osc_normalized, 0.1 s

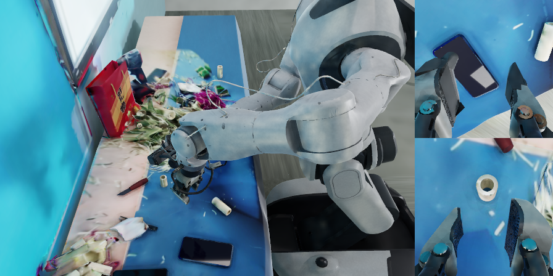R 503 117 70, 75 13 -65, 18 -98 0, 40. L 445 290 167, 13 -11 -99, -66 -75 0, 40. Camera 388 916 942, 0 -74 -67, -100 1 -1

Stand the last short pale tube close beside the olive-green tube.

[0.029, 0.006, -0.029, 0.001, -0.005, 0.000, 0.33, 0.000, 0.000, 0.000, 0.000, 0.000, 0.000, 0.32]
